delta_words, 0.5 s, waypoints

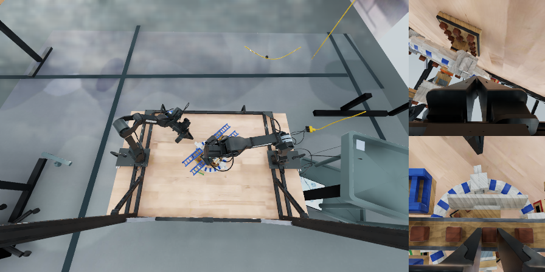R 42 840 295, -34 87 36, 73 0 68, 13. L -85 949 414, 76 48 -43, 21 45 87, 0. Camera 1046, 0 91 41, 100 0 0

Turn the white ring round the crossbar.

R close 13 L right 46 down 11 away 11 cw 7 tipright 1
